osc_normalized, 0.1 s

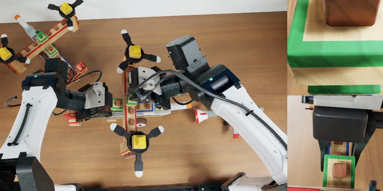R 265 47 297, -1 85 -53, 100 4 4, 19. L 266 137 182, 0 -71 -70, -100 -1 0, 32. Camera 30 27 893, 36 -1 -93, -5 -100 -1

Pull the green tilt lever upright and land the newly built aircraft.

[0.002, 0.030, -0.001, -0.021, 0.001, -0.008, 0.67, 0.000, 0.000, 0.000, 0.000, 0.000, 0.000, 1.00]
